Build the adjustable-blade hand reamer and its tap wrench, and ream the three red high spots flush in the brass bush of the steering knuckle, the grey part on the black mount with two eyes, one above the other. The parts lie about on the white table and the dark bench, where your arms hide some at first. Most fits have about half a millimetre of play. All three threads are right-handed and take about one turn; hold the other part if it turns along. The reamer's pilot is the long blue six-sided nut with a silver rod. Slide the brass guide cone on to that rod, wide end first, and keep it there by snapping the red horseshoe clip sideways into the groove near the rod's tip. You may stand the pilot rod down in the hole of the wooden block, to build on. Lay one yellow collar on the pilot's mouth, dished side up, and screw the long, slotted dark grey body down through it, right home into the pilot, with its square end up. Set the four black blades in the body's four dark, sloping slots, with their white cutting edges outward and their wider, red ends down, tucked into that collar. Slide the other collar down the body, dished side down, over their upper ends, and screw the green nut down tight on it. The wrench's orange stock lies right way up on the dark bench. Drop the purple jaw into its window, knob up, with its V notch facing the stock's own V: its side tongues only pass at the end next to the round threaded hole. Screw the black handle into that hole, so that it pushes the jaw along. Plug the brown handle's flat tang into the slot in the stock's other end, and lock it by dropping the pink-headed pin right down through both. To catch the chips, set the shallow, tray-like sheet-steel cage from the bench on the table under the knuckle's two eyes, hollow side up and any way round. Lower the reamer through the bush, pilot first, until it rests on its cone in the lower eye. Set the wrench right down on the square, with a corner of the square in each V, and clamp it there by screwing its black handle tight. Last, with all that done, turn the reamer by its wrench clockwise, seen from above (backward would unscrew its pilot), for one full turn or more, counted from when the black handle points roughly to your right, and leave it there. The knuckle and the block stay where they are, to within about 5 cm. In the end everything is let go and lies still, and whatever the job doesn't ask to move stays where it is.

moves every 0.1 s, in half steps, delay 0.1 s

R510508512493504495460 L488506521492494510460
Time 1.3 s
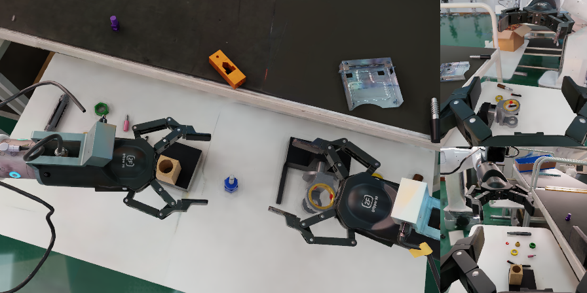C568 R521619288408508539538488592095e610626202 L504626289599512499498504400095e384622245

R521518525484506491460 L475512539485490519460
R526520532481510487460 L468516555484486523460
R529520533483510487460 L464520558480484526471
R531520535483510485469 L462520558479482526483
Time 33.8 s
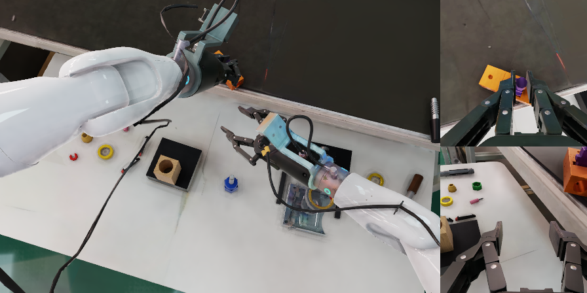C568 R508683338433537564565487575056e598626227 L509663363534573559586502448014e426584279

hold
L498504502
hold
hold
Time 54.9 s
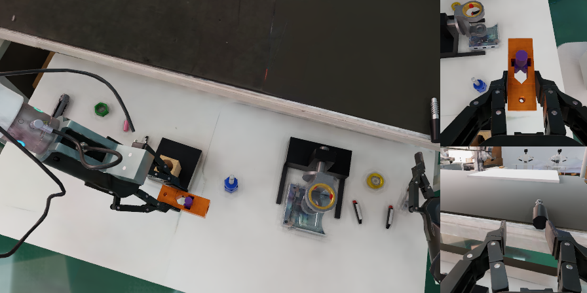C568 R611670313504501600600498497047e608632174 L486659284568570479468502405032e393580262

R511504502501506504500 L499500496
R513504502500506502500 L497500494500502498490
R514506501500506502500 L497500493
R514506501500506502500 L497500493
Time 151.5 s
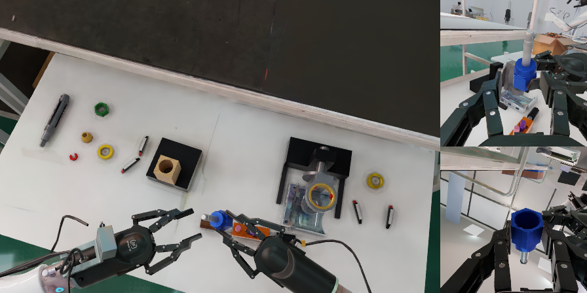C568 R504682281416497555447530421035e600642198 L492676279593498537536487408048e381636217

L451526534484500513500
L448530538481500516500
L450528538483498517500
L450528538485496517500
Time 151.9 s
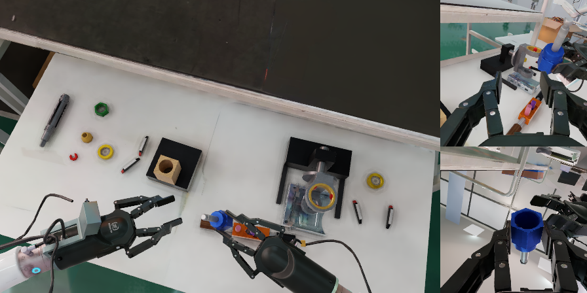C568 R504682281416497555447530421035e600642198 L482681287592512537538478410048e376627222

L448530536481498518500
L446528539481496518500
L445530541483494517500
L446532539481494518500
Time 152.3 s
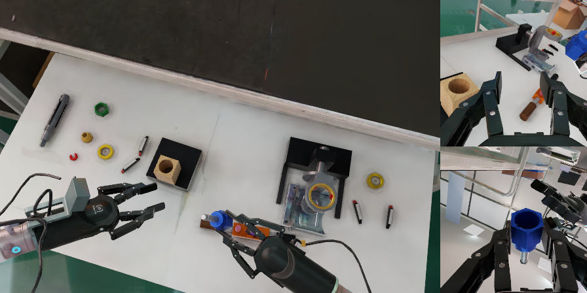C568 R504682281416497555447530421035e600642198 L472687295589527537544471415048e373618225

L449528540483494519500
L449526540483492519500
L446528539481492520500
L450526536485492519500
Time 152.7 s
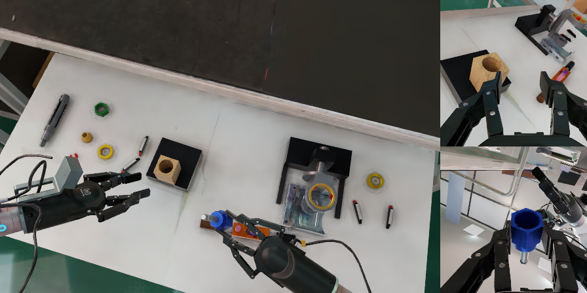C568 R504682281416497555447530421035e600642198 L461693303583543536552465422048e372612229

L448526538487490519500
L446530539483490519500
L452524536487490519500
L450524538490490520500
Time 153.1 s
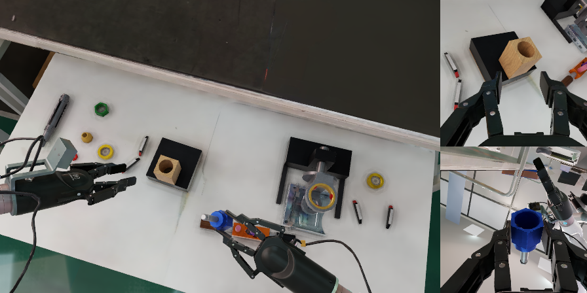C568 R504682281416497555447530421035e600642198 L451699311574558536562463431048e372607232

L446528537486488521500
L451524540489488518500
L452526538491488518500
L446528539488486521500
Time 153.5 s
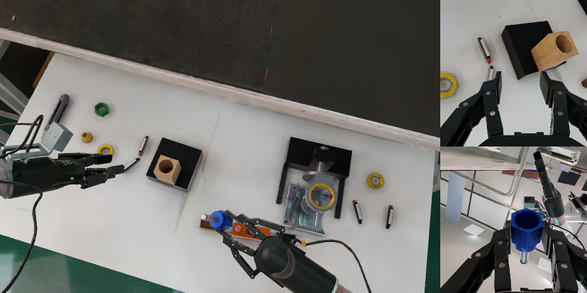C568 R504682281416497555447530421035e600642198 L441704318562570536573466441048e373604236

L450522538492488520500
L453522539494488522500
L448528538492484522500
L462518534495490517500
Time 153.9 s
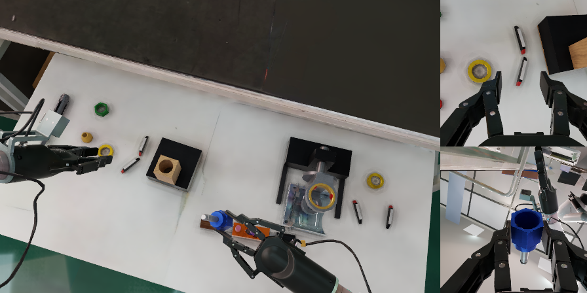C568 R504682281416497555447530421035e600642198 L430710326547581536583473452048e375602241

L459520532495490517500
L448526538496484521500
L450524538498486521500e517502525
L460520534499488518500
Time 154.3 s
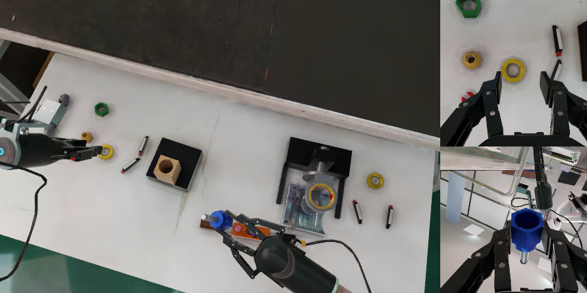C568 R504682281416497555447530421035e600642198 L421715334532587537591483462048e378600247

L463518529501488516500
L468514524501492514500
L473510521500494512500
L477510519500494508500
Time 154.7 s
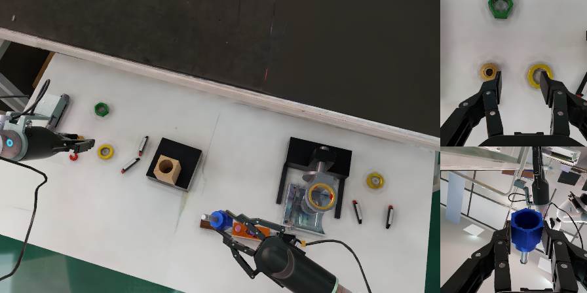C568 R504682281416497555447530421035e600642198 L413718339520590539595492470048e381601251

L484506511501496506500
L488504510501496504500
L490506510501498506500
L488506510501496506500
